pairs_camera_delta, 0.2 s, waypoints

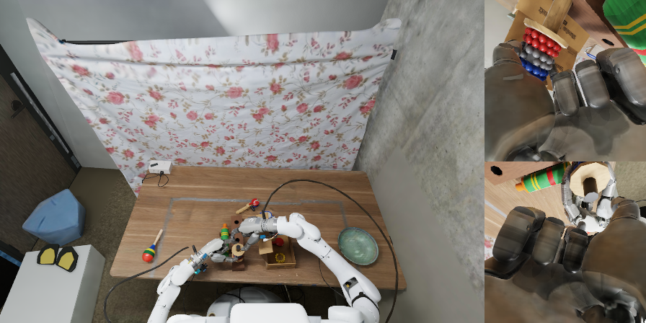R -12 371 1160, -32 81 50, 66 57 -50, 47, tips -62 -135 236, -59 -191 236, -29 -144 135, -8 -146 131, 11 -151 124. L -26 440 1229, 85 44 28, 17 -74 65, 43, tips -71 141 224, -73 197 225, -32 151 125, -12 153 123, 9 160 116. Camera 1332, 0 -67 -75

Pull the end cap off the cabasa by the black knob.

R: position x=-1 y=+3 z=+7 rotation rx=-0.8 ry=-0.1 rz=+0.0 grip=-1 thumb thumb_x=+0 thumb_y=+0 thumb_z=+0 index index_x=+0 index_y=+1 index_z=+0 middle middle_x=+0 middle_y=+0 middle_z=+0 | L: grip=-43 thumb thumb_x=+0 thumb_y=+0 thumb_z=+0 index index_x=+0 index_y=+0 index_z=+0
